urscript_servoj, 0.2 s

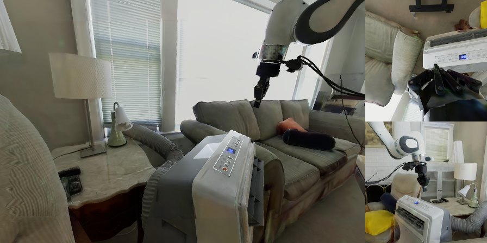R joints -2 -5 7 -142 -9 145 13, 501 28 417, 14 -9 -99, -1 100 -10, 0. Camera 343 688 494, 63 -74 -26, -76 -65 3
servoj([-0.0404, -0.0916, 0.1271, -2.4702, -0.1644, 2.5224, 0.2188])
rq_move(255)

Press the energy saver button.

servoj([-0.0288, 0.0609, 0.1374, -2.4381, -0.1346, 2.6805, 0.1451])
